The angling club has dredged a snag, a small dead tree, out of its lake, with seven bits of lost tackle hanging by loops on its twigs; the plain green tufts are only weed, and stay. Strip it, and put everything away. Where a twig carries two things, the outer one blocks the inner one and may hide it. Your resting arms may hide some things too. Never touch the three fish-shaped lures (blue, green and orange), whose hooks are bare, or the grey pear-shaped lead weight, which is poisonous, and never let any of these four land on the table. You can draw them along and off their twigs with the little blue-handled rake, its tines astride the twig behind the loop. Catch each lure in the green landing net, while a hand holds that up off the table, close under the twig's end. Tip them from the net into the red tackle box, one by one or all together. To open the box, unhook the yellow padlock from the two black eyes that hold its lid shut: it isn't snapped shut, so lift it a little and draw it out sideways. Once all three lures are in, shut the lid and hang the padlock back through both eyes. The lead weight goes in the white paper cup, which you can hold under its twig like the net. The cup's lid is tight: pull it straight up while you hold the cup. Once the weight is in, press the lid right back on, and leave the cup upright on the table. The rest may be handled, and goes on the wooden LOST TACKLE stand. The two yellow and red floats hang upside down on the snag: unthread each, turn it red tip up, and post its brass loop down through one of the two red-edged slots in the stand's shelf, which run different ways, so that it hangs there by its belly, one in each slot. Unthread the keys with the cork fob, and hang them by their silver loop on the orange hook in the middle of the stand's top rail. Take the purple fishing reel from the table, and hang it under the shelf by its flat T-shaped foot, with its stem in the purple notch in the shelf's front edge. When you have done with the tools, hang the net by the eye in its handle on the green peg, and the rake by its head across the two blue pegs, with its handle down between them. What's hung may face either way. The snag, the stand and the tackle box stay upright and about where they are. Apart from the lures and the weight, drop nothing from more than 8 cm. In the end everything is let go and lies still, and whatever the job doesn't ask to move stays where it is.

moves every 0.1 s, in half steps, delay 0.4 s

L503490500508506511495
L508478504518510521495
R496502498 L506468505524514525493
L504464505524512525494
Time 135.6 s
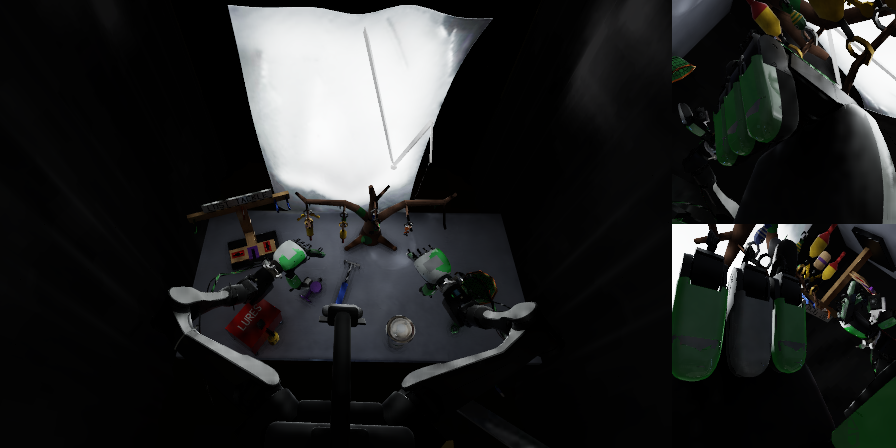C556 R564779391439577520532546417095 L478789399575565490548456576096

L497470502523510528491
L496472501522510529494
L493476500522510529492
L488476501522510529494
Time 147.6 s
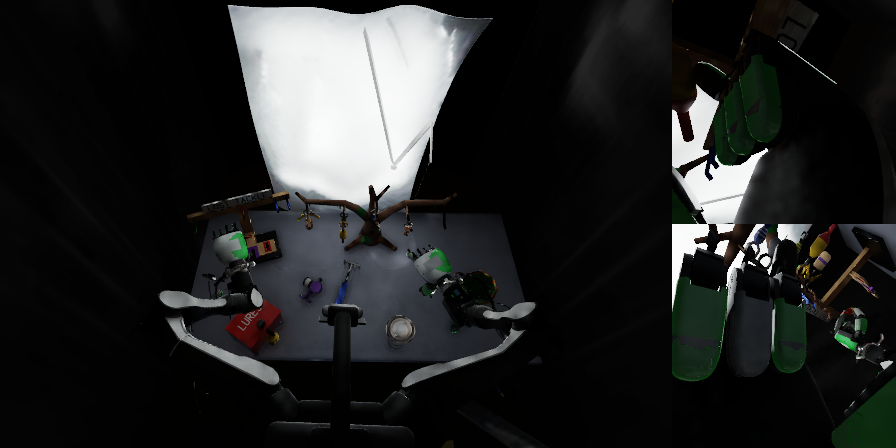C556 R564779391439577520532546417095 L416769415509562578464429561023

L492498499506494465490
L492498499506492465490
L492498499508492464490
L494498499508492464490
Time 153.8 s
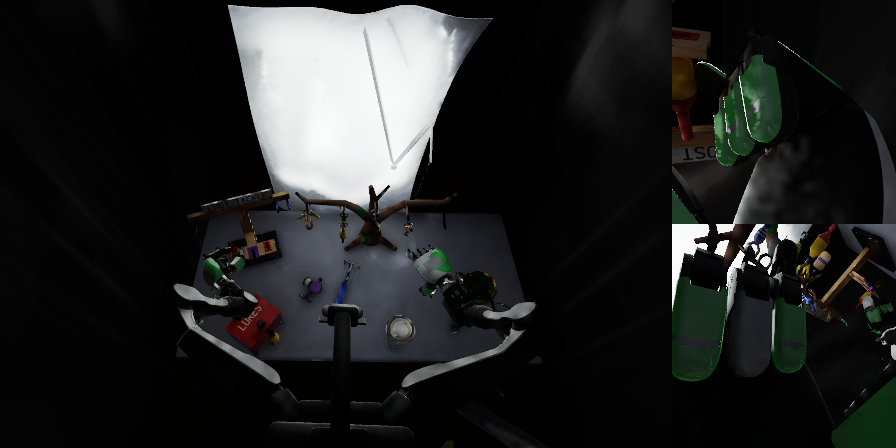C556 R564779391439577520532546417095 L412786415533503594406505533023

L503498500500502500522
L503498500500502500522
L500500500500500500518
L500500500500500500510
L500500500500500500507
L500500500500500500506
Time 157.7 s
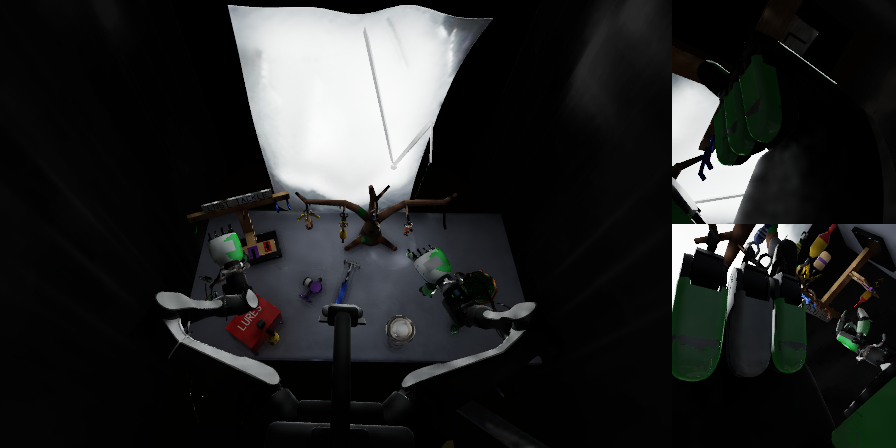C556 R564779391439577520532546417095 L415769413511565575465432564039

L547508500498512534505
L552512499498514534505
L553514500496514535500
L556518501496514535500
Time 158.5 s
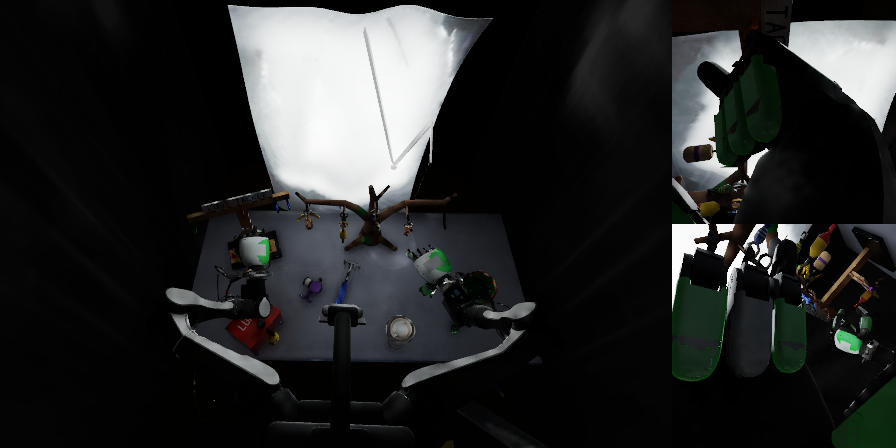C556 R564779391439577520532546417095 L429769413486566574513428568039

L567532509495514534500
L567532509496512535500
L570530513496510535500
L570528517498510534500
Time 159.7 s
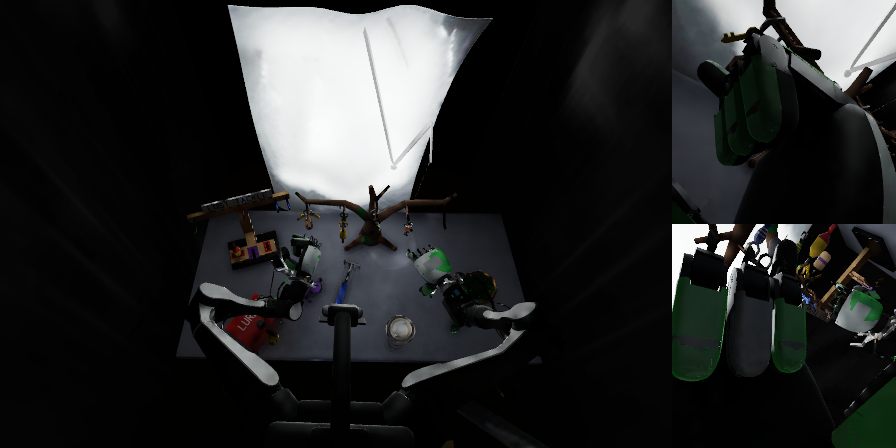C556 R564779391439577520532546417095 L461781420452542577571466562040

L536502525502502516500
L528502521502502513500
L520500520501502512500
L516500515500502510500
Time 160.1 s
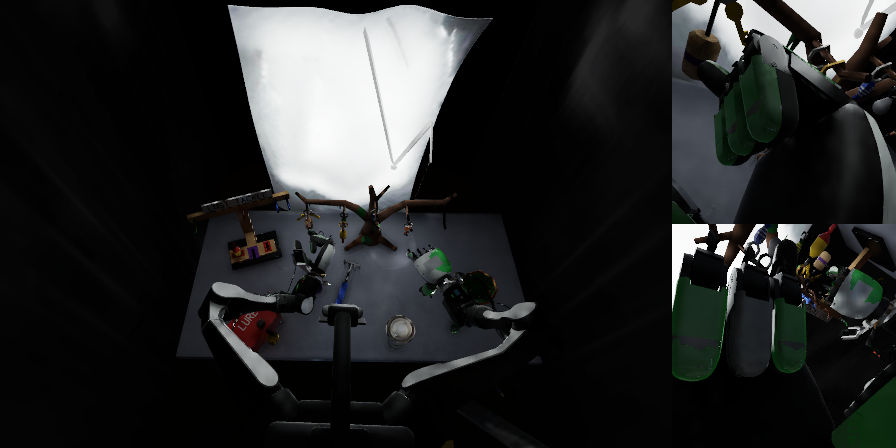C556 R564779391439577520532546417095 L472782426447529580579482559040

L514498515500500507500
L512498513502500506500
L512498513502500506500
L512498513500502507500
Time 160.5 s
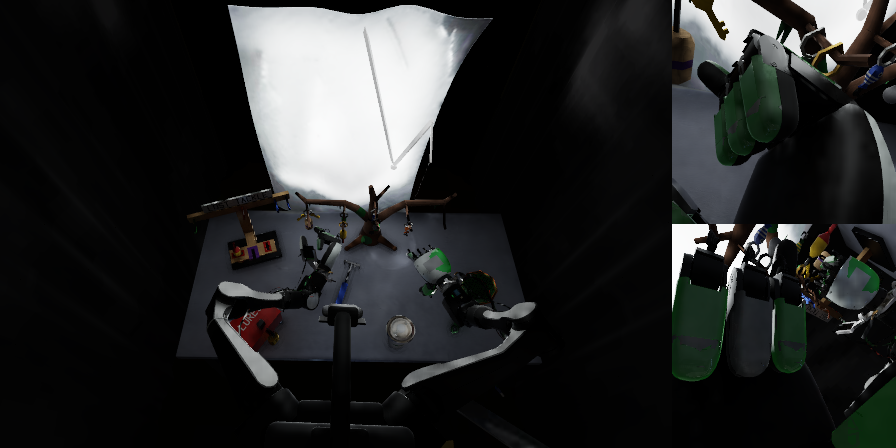C556 R564779391439577520532546417095 L477782430446522581581489557040

L512498509
L506498505
hold
hold
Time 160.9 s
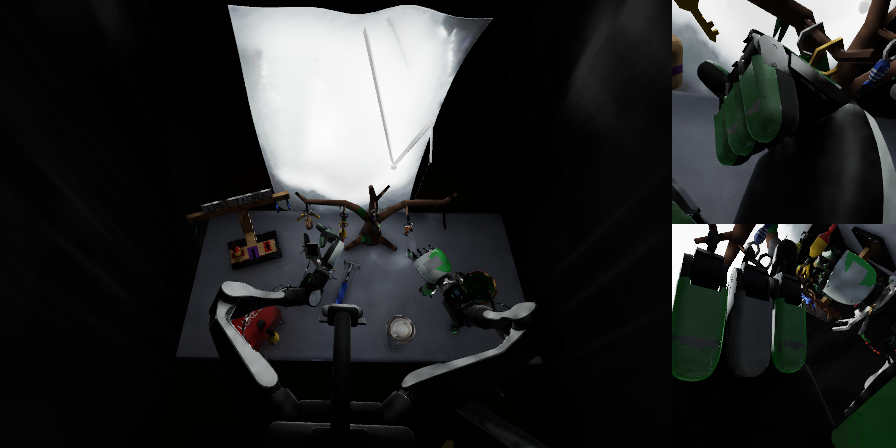C556 R564779391439577520532546417095 L478782432445519581582493557040

hold
L493502510
L487506520
L482506523
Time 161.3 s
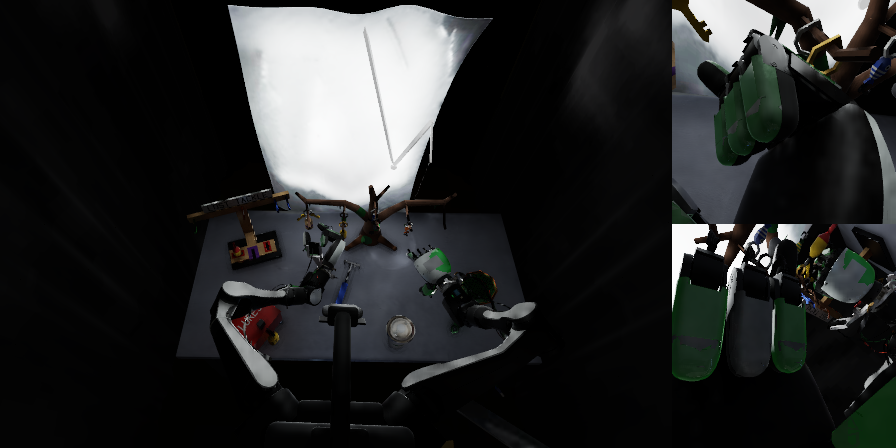C556 R564779391439577520532546417095 L479782433445518582582494557040

L484504519
L488504514
L491504512
L491504512
L491506512
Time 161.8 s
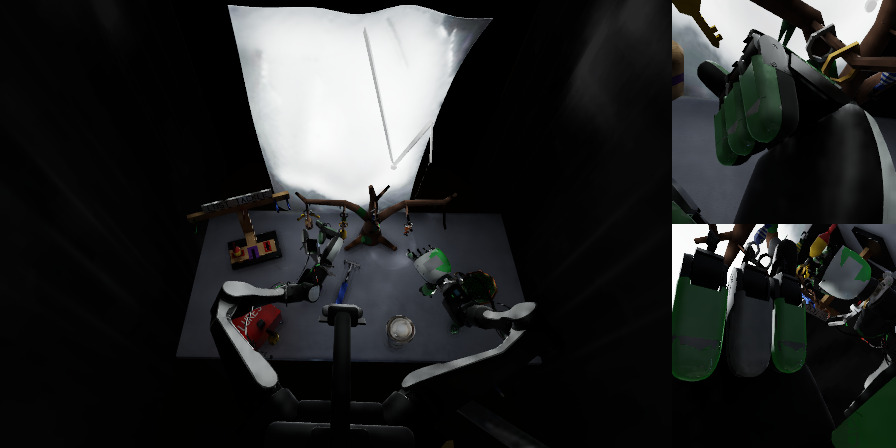C556 R564779391439577520532546417095 L477782437445518581582494557040

L491506512
L494504509
L498502504
hold
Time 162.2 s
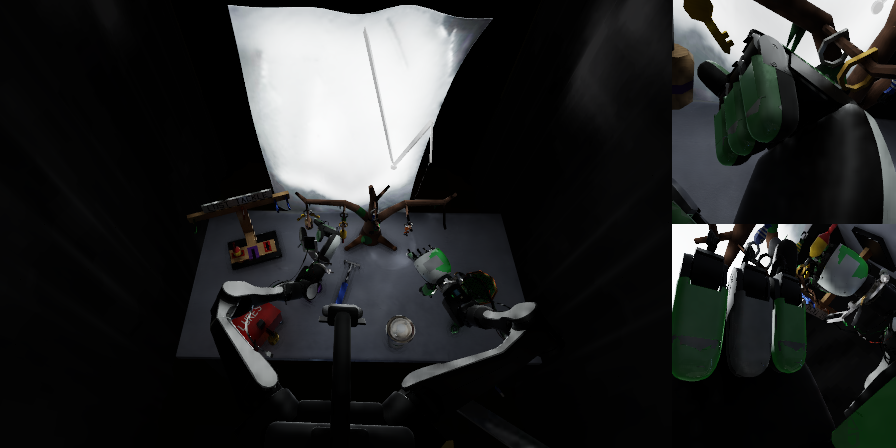C556 R564779391439577520532546417095 L475783439445518582582494557040

hold
hold
L502502499500502500460
L502502499500502500460
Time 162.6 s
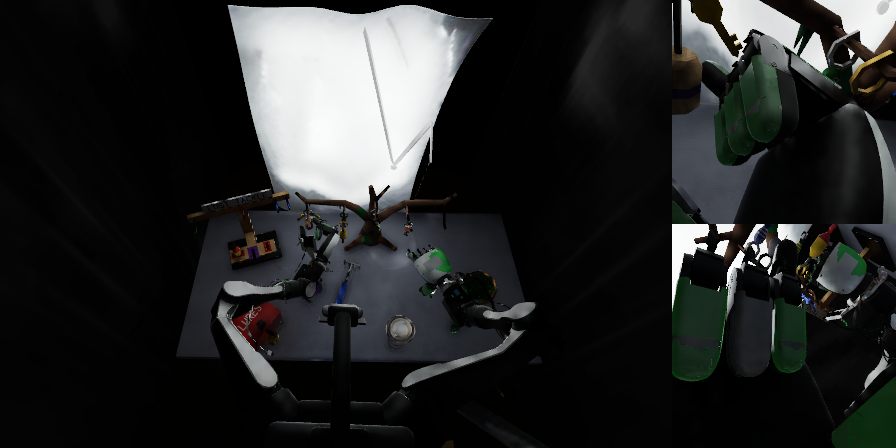C556 R564779391439577520532546417095 L474783441445518581582494557040

L499500498498500501472
L499500498498500501476
L498500501500500500476
L500502500500500500476
hold
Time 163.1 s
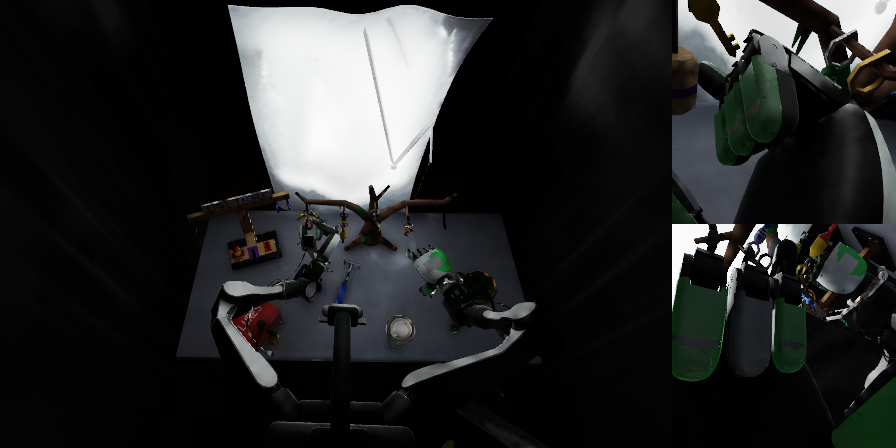C556 R564779391439577520532546417095 L475783440445518582582494556029

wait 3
L500492493
L499484486
L503486470
L503490460
L502494453
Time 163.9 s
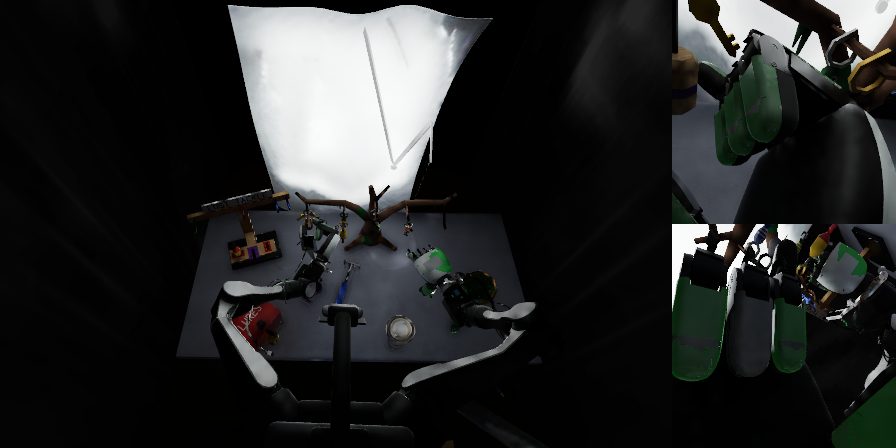C556 R564779391439577520532546417095 L475783440445518582582494557029

L502498453
L502492453
L502486456
L502480456
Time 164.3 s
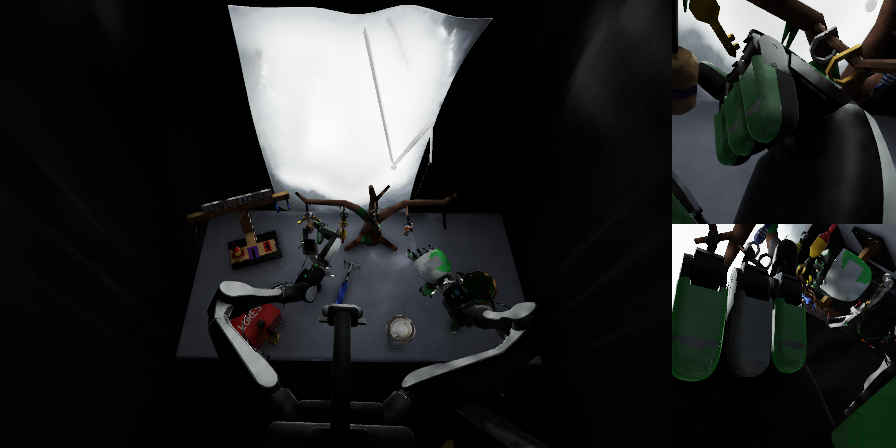C556 R564779391439577520532546417095 L476781435446518582583495556029

L502478456
L501478452
L502480449
L471480464500494500490
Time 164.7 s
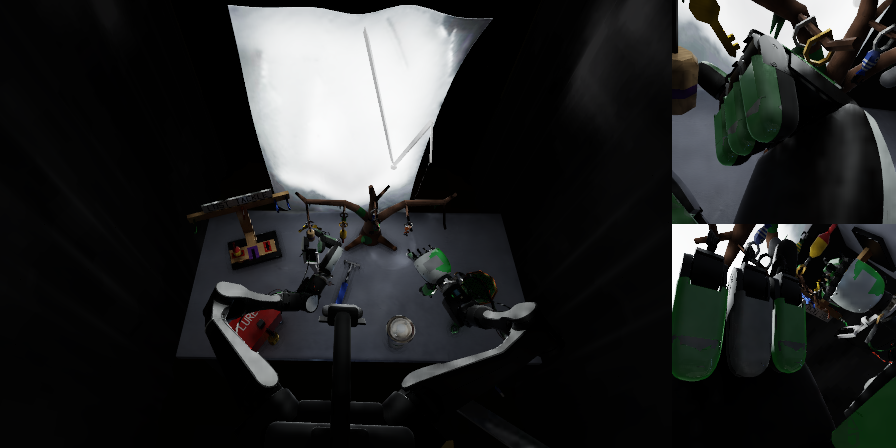C556 R564779391439577520532546417095 L477780426446518582583495556029

L440480483502488499490
L425480497503486500490
L418478504503484500490
L416476508503484500490
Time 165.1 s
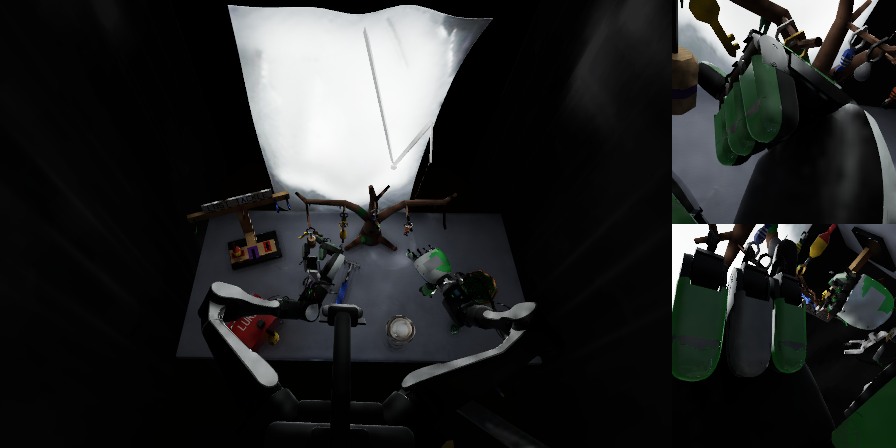C556 R564779391439577520532546417095 L478777417446518582583495556029

L423476508504486499490
L420476510502486496490
L418478511500486493490
L421476512497486492490
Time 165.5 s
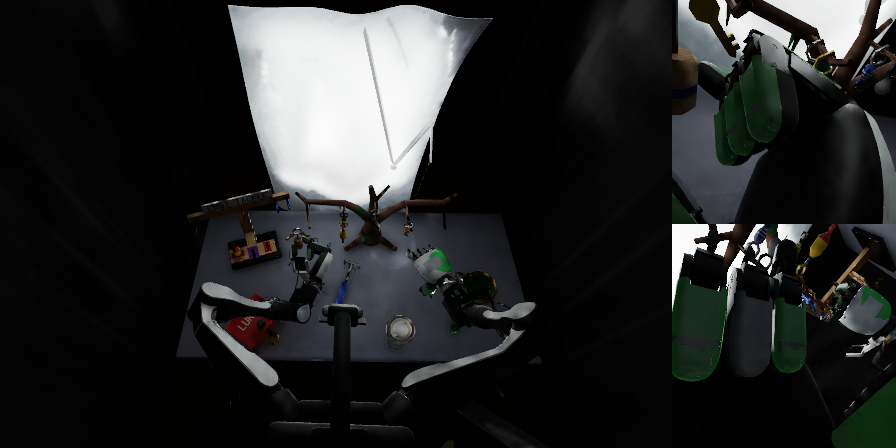C556 R564779391439577520532546417095 L466774416439519577578494563029

L419476509499484498490
L420476507501482502490
L428478507502482503490
L451484504502488503490
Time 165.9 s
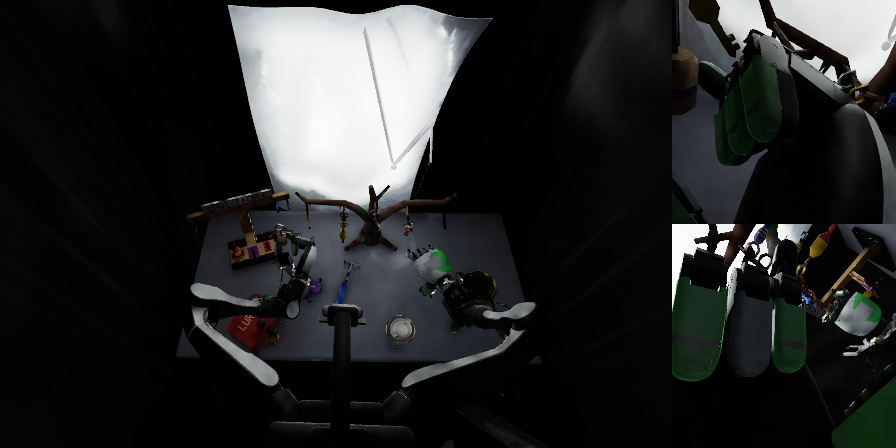C556 R564779391439577520532546417095 L452771418434522572572491569029

L459488506502490503490
L462488506502492503490
L462488506502492503490
L466490505502492503490
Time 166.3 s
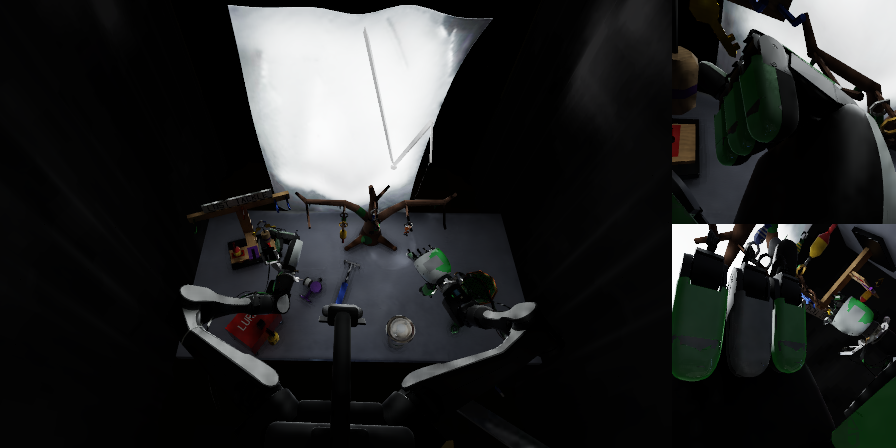C556 R564779391439577520532546417095 L440768419428523565565491576029

L471492504502492503490
L477492502502494503490
L478492504
L478492504501496502490
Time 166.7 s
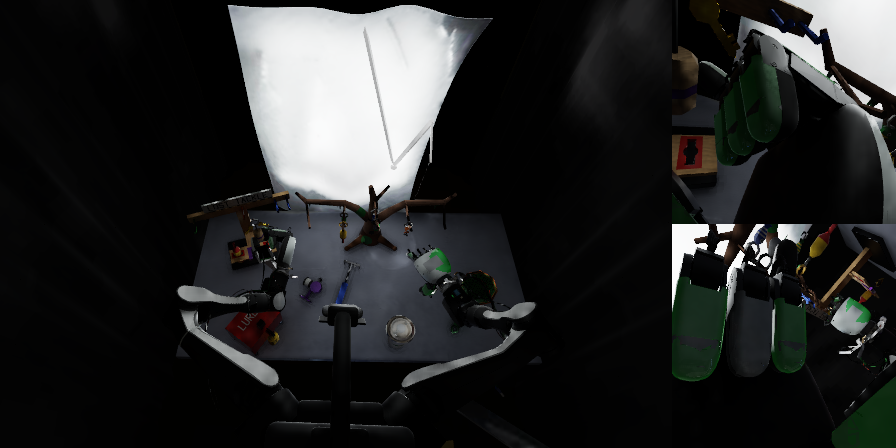C556 R564779391439577520532546417095 L435767420424521562562492578029

L478492504502494503490
L482494503
L488494501
L494496499
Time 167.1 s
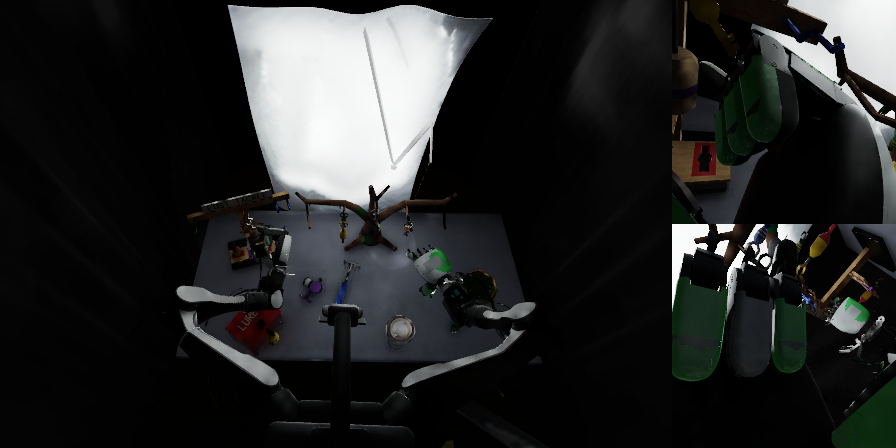C556 R564779391439577520532546417095 L431767420422521559559492580029

L497496500
L496496501
L496496501
L497498500
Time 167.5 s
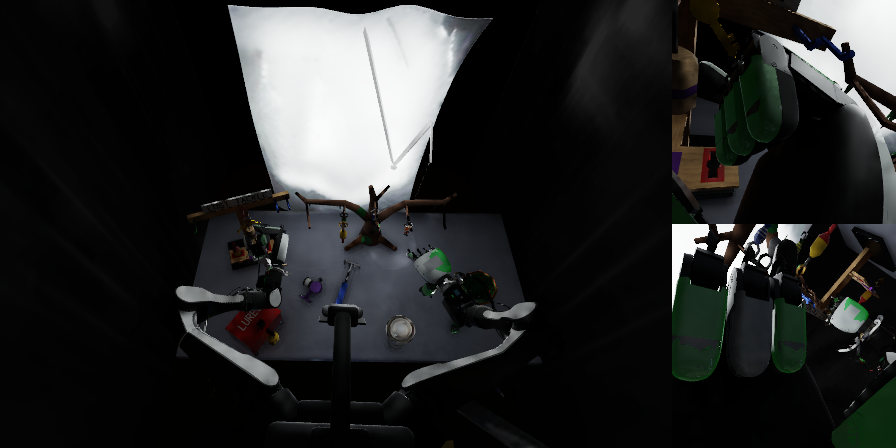C556 R564779391439577520532546417095 L429766421421519558558492581029

L497498500
L497496500
L497496500
L497498500
L497498500
L497496500
L497496500
L497498500
L497498500
L497496500
L497496500
L497498500
L496498501
L497496500
L497496500
L497498500
L496498501
L497496500
L497496500
L490504507
L485508516
L483512520
L487514520
L492520519
L493520518
L498514511
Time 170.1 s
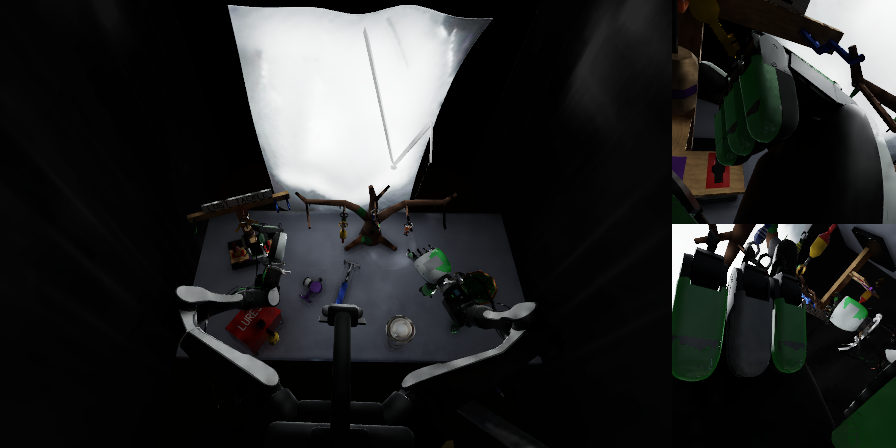C556 R564779391439577520532546417095 L426767422420519557557492582029

L498510511
L500508513
L495508514
L497506510
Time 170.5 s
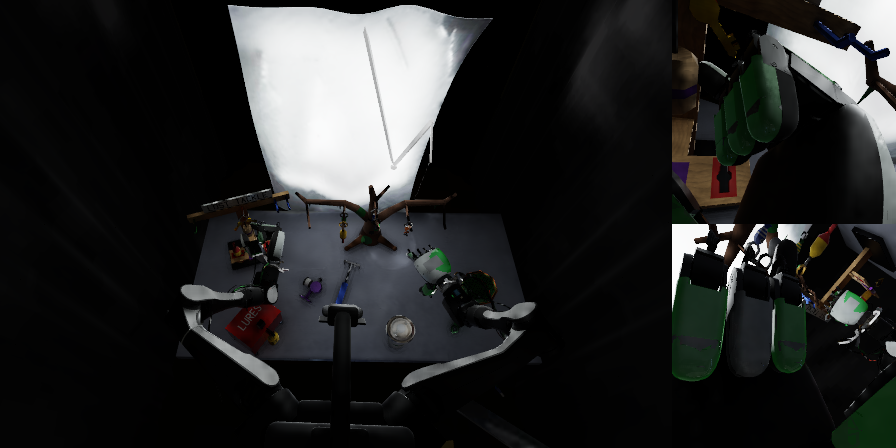C556 R564779391439577520532546417095 L425770426420519557557492582029

L498508507
L499510506
L499514506
L499508506
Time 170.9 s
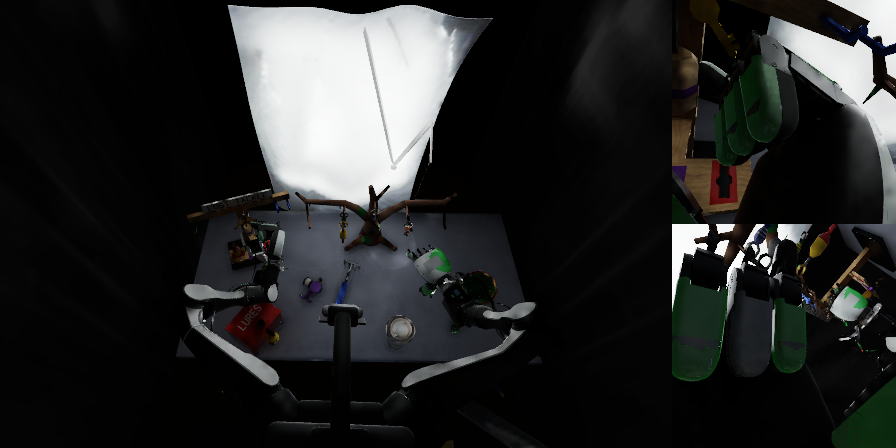C556 R564779391439577520532546417095 L424772428420519557557492582029

hold
hold
hold
hold
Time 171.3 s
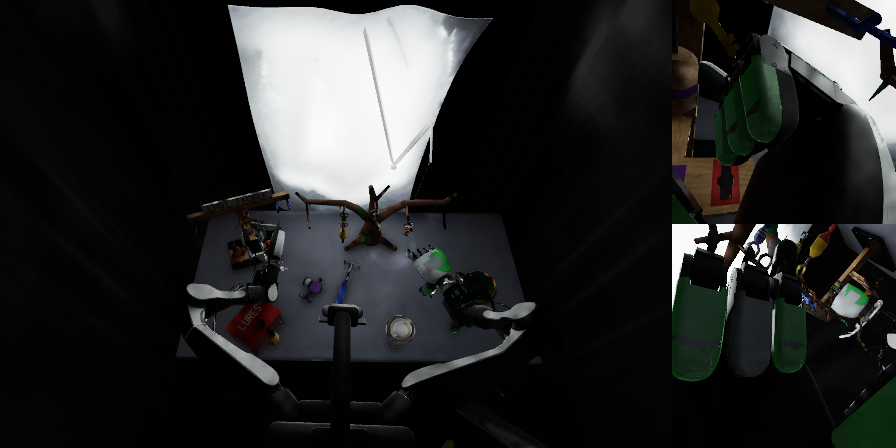C556 R564779391439577520532546417095 L424774429420519558557492582029

L500498500500500500522
L500500500500500500522
L500500500500500500518
L500500500500500500511
L499500498500500500507
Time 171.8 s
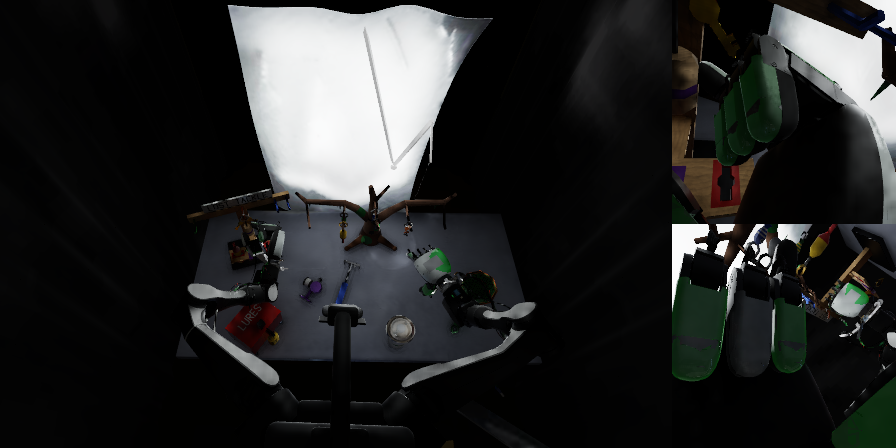C556 R564779391439577520532546417095 L424774429420519558557492582029

L500500500500500500506
L500500500500500500505
L500500500500500500505
L500500500500500500505
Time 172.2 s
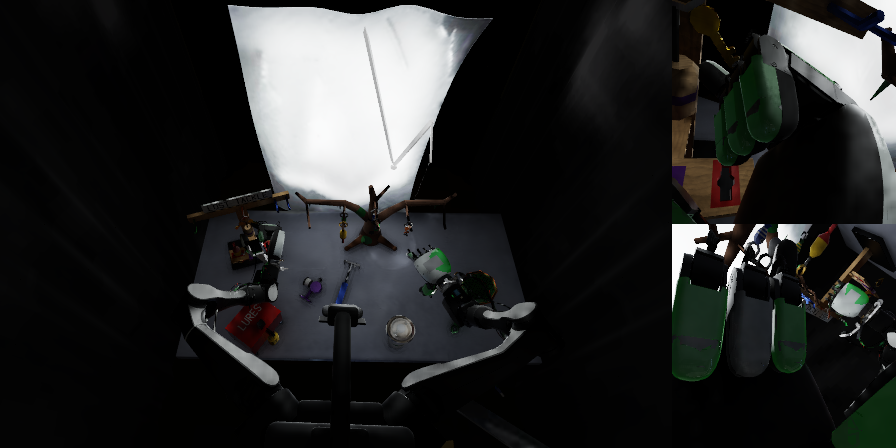C556 R564779391439577520532546417095 L424774429420519558557492582038

L500500500500500500505
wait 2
L514498489
L527494480
L537494472
L541494472
L548512467494504495514
L555528464487510492514
L556536465484512492512
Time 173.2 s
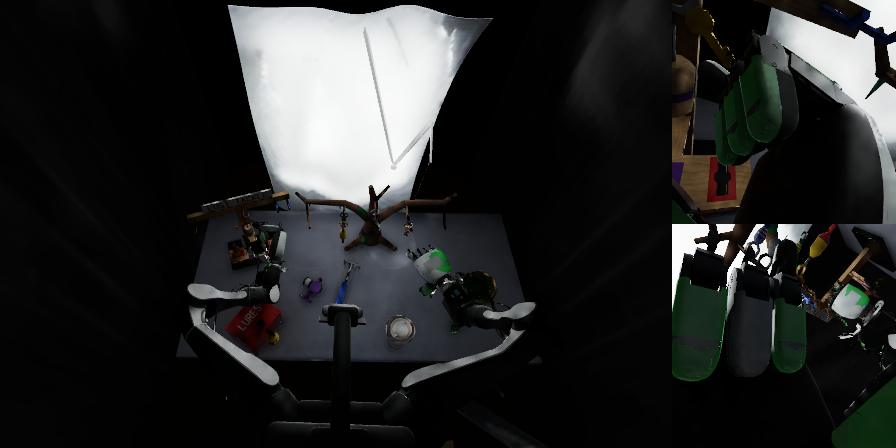C556 R564779391439577520532546417095 L426773427420517557557492582040

L556538461490504493518
L553540458494494492516
L556542458494492489513
L562546459494494485519
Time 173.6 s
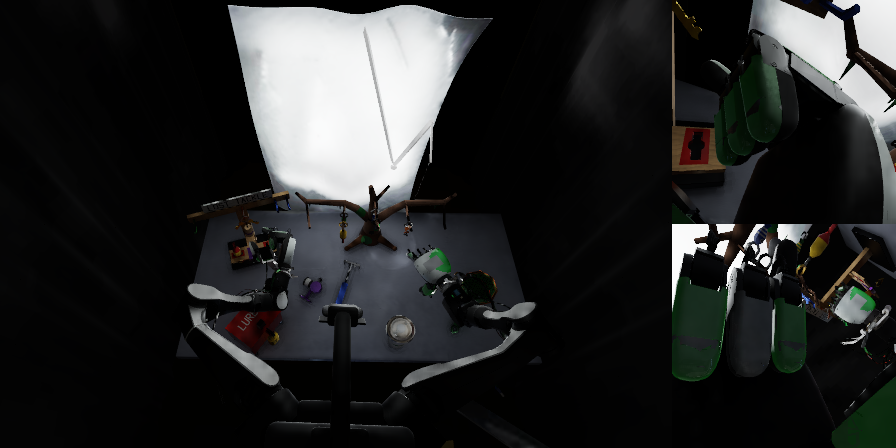C556 R564779391439577520532546417095 L435775421423522559560494580047

L563546460493494480517
L561542464493494480514
L562542463493496480519
L564542462490498480517
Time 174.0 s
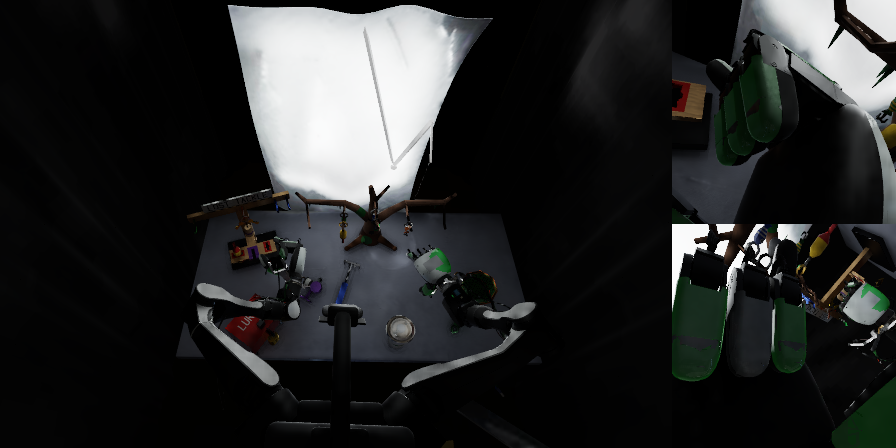C556 R564779391439577520532546417095 L444782414422528556557494582058

L561540464490500480513
L562538463490500480518
L563540460487502480516
L558538461488502481512
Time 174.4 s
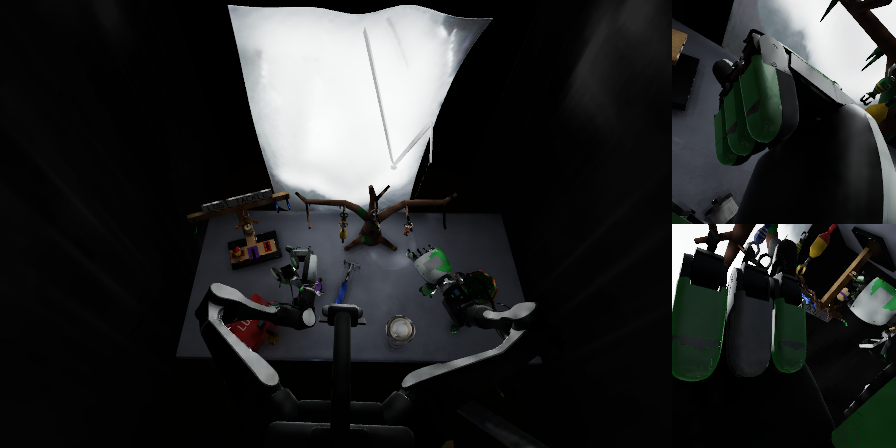C556 R564779391439577520532546417095 L453789407423539551552491585073

L560536460488504481508
L558534461488502481506
L554532462487504482505
L538522474490502487505
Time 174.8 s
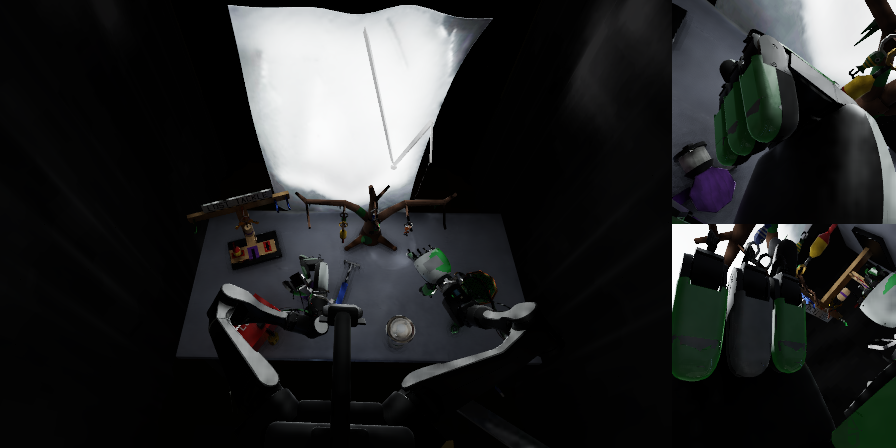C556 R564779391439577520532546417095 L464796401429552548551490586086

L529518478493502490505
L524518482494502492505
L524518482494502492500
L521518484494502492500
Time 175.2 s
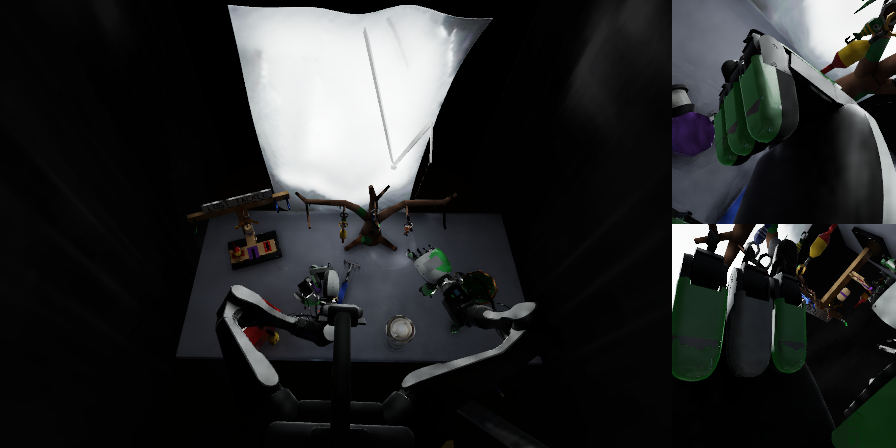C556 R564779391439577520532546417095 L473802394436563545551491585088

L515516486495502494500
L512512489495502496500
L510512490495502496500
L512512489496502495500
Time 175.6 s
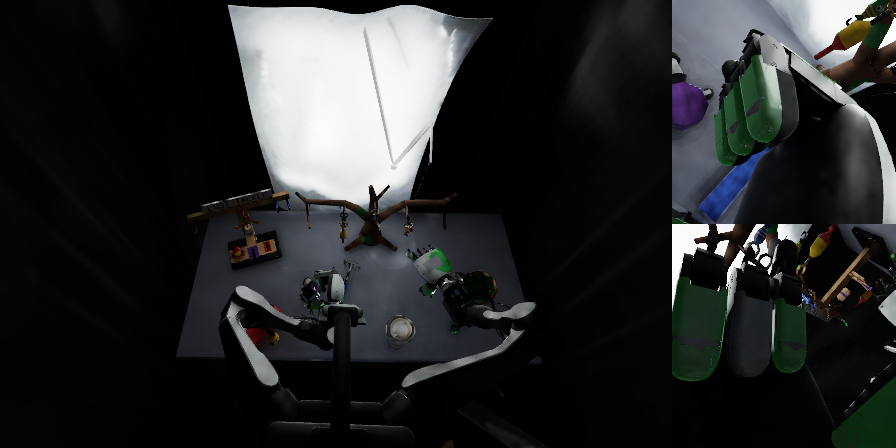C556 R564779391439577520532546417095 L477805392441568543551490585089

L512510489496502495500
L508508491
L506504495
L503504498
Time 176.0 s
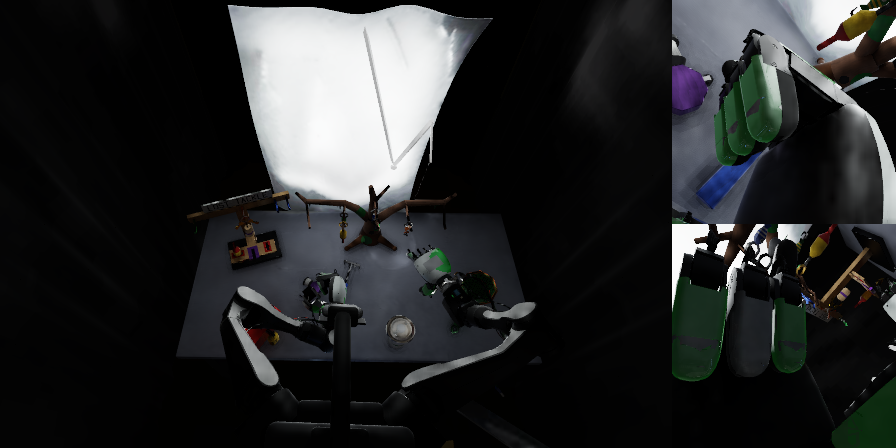C556 R564779391439577520532546417095 L479807390443571542552491585089

hold
hold
hold
hold
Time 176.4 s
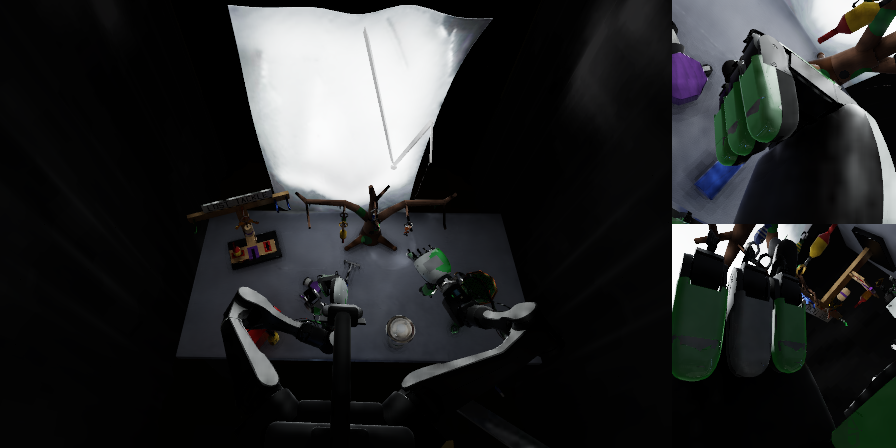C556 R564779391439577520532546417095 L480808389445572542552491585089

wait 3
L492512503505500496500
L486520505509500496500
L481522504510500497500
L482518506507498500500
L486512508
L490510510504500499500
L493508508
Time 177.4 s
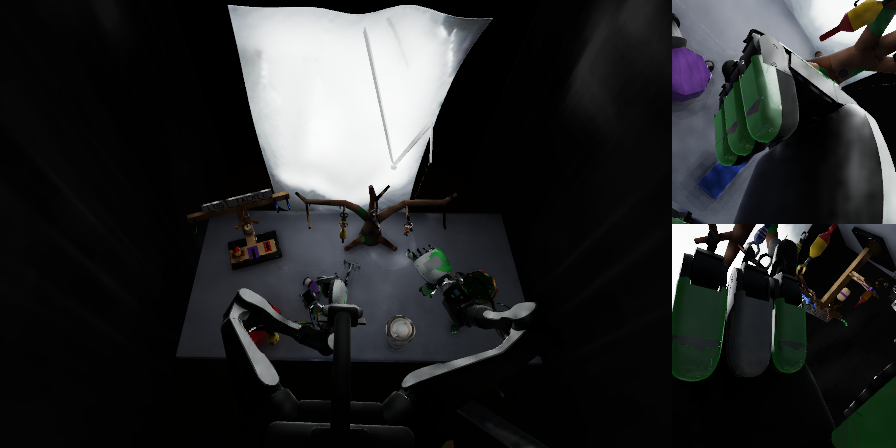C556 R564779391439577520532546417095 L480811389447573544553487584089

L490508507
L490508507
L492508509
L493508508
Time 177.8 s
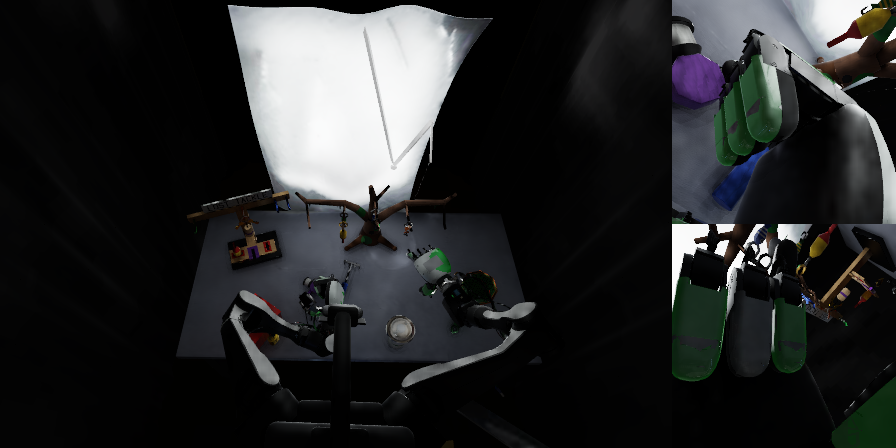C556 R564779391439577520532546417095 L477814390448572546552484584089

L494508505
L494508505
L494508505
L494508505
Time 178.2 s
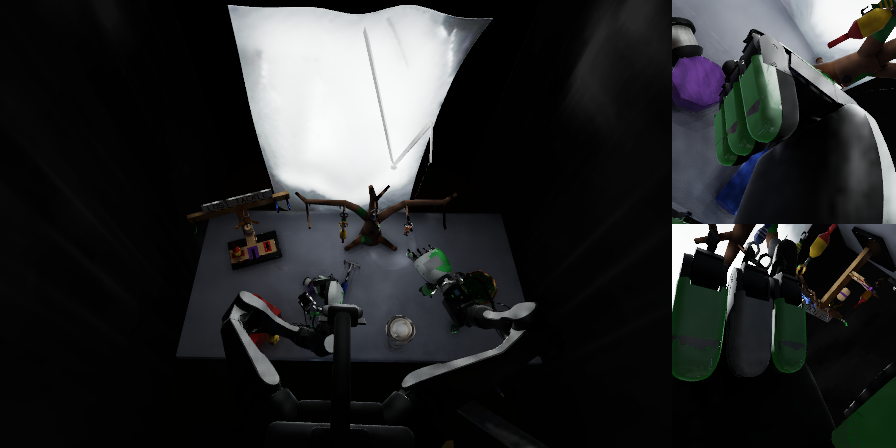C556 R564779391439577520532546417095 L477814390448571547552483583090

L494508505
L494508505
L494508505
L494506505497498500496
L492502503
L494502505497500500460
L494504505498500501460
L492500503501498502460
L494500502501498502460
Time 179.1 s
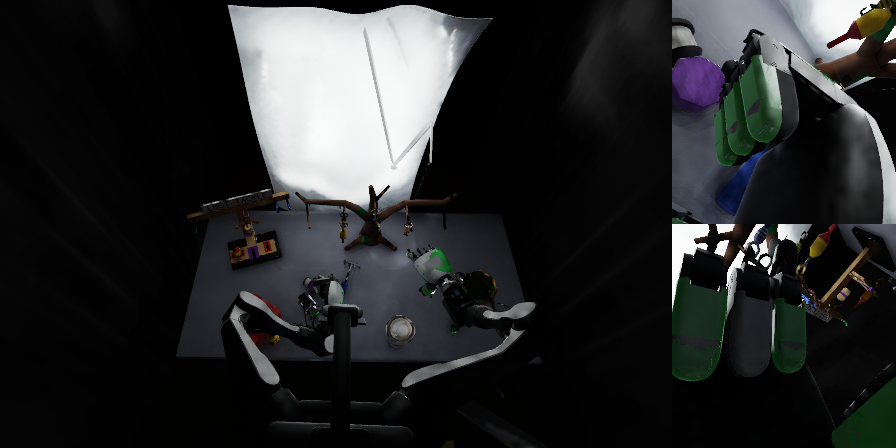C556 R564779391439577520532546417095 L477814391448571547552483583090

L496500501500500500460
L496500501500500500460
L496500501
L494500502
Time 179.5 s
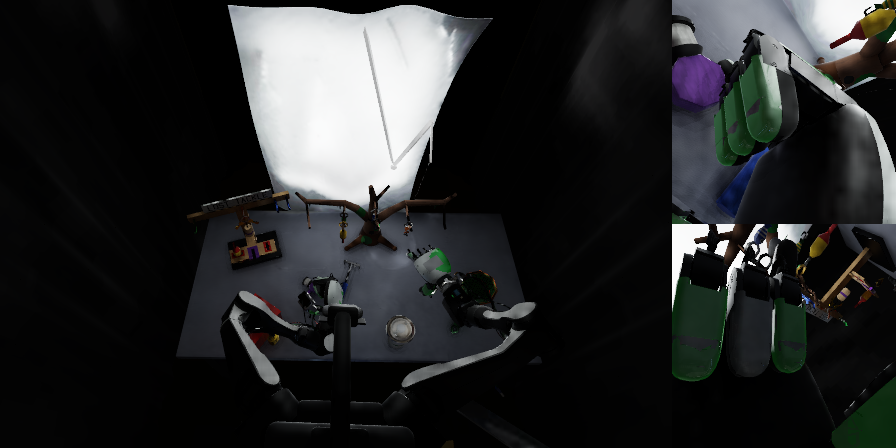C556 R564779391439577520532546417095 L477815391448572547552483584076

L494500502
L496500501
L496500501
L496500501
L496500501
L496500501
L496500501
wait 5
L500486500
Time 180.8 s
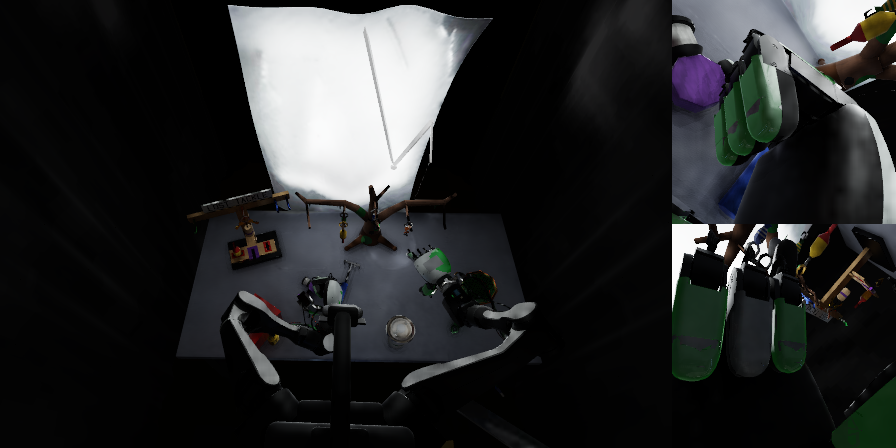C556 R564779391439577520532546417095 L476815391448572547552483584076

L500472500
L501462502
L504454505
L504468505
L501484504
L502494503
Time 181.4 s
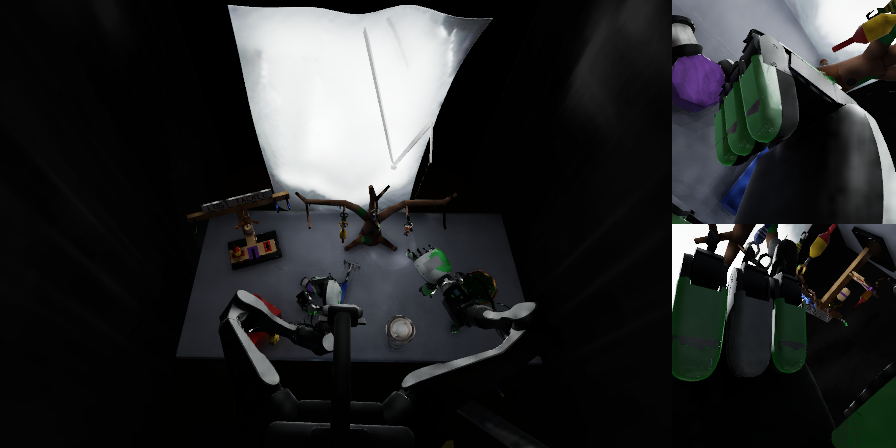C556 R564779391439577520532546417095 L475813391448572545552485584076

L501494502
L502494503
L504494502
L504494502
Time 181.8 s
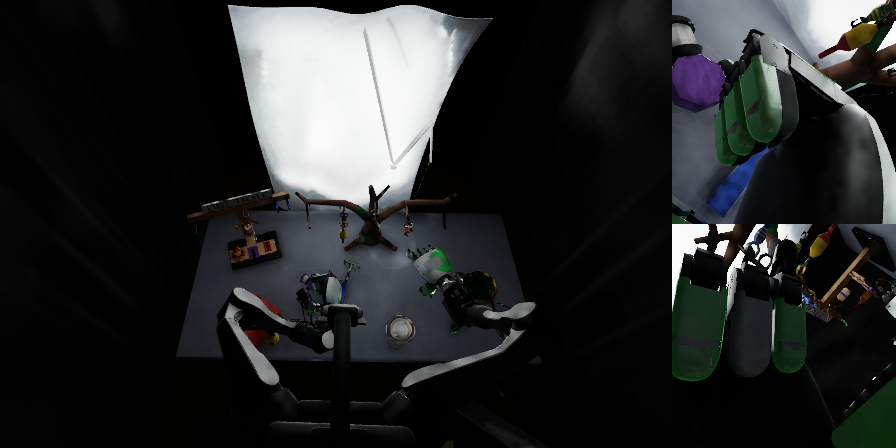C556 R564779391439577520532546417095 L476809391448572546552484584076

L504496502
L502496503
L504494502
L504494502
L504494502
L504496502
L502494503
L504496502
L504496502
L504496502
L502496503
L501496502
L503496500
L501496502
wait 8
L490492503492502513490
L479482506484504525490
L470484507479504528490
L464488509477504530490
L463492508476506528490
L463494508476506528490
L463494508478506527490
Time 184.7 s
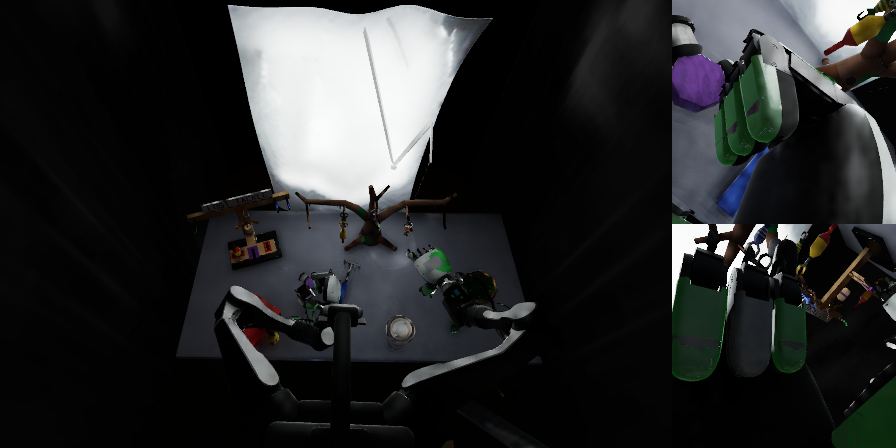C556 R564779391439577520532546417095 L474806392441568543555496583075

L463494508478506527490
R477486510508494494493 L466494505480504523490
R454470522514490489493 L471496504483502520490
R434460525519486488495 L474496505484504519490
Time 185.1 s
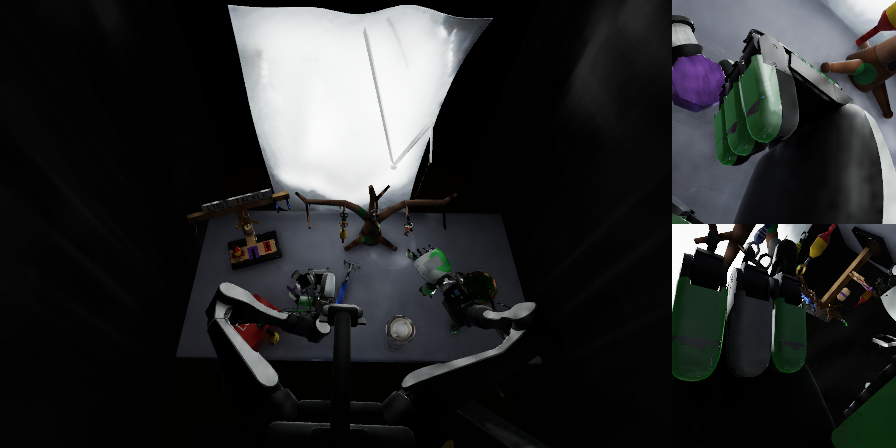C556 R564779391439577520532546417095 L467805393428560536557521579075

R454476512511492494500 L485500504490502510490
R452482509509490496491 L484498502490502510490
R442478513512486489492 L481496504485504516490
R429468519516482491494 L476498505483504518490
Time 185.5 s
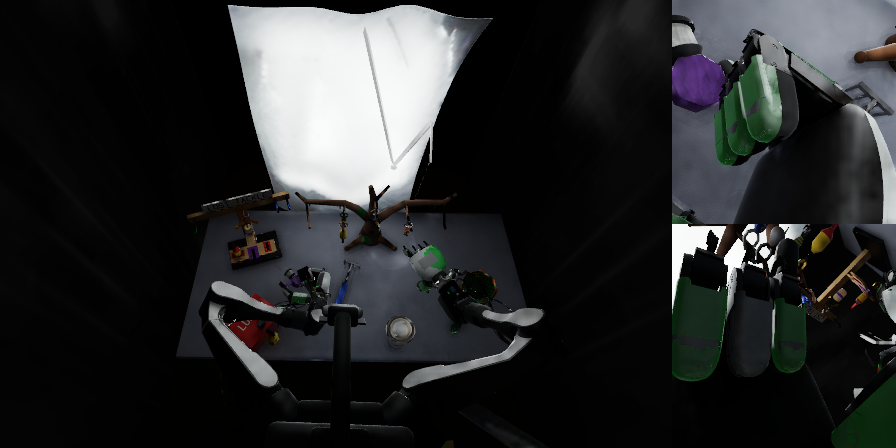C556 R560775394444579523538550422091 L461803394420551531554540573075

R426470518516482491490 L474498505485502516490
R426474518517482490491 L472496506483502518490
R429474516516482491494 L474496505485502516490
R428474517516482491490 L473496508485502516490
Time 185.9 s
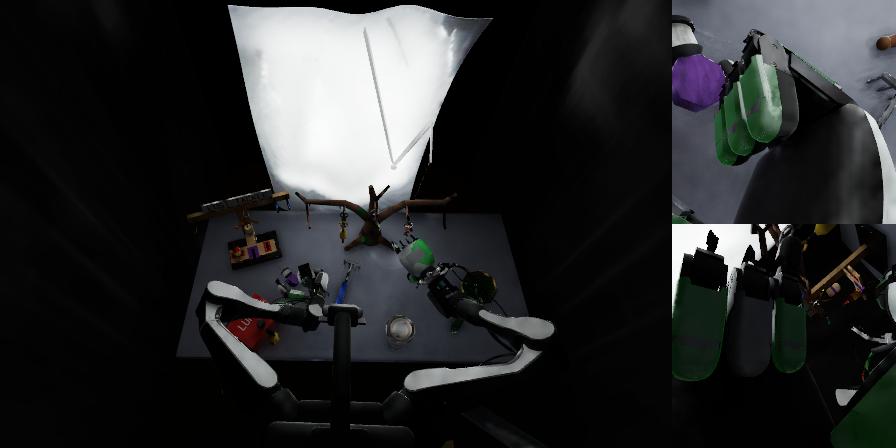C556 R551770398447581527547554430084 L458803395416545530552552567075

R428472521519482488492 L473496508484504519490
R432474519517482490494 L475498506486502518490
R434476522517484490491 L474498505486502518490
R435474527519484488492 L472498506484502519490
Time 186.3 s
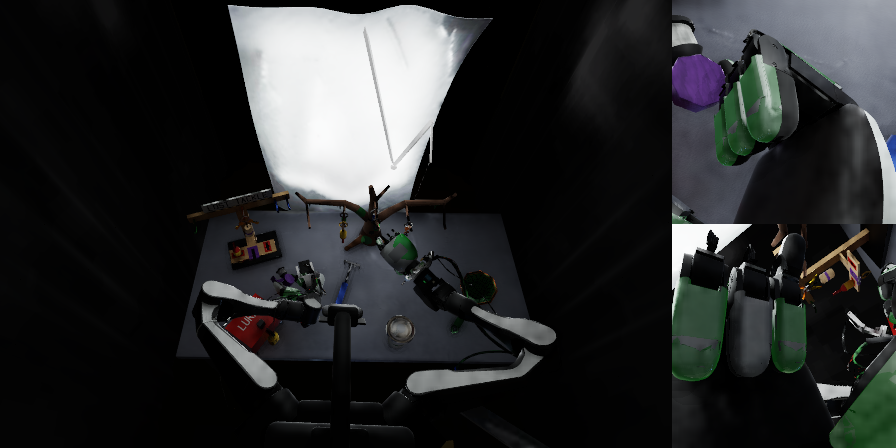C556 R538764402450581531558557442075 L454802396412537529547566559075

R436474525520484490494 L474498505484502519490
R434474525520484490490 L474498505486502518490
R432474526520486490491 L474498505484502519490
R432474526520486490493 L475498504484502519490
